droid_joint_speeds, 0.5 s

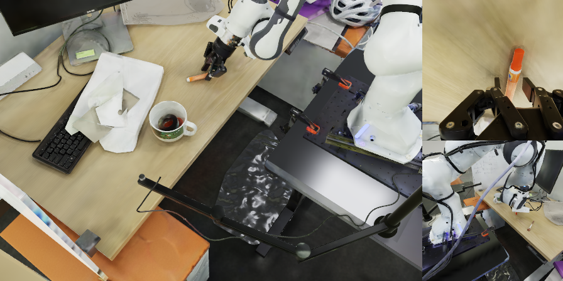R joints -39 57 29 -123 -48 185 -31, 572 67 18, 28 37 -88, -80 60 0, 41. Camera -9 835 1183, 30 -41 -86, -81 -59 0

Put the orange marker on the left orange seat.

[-0.02, 0.00, 0.01, -0.01, 0.00, 0.00, 0.00, 1.00]
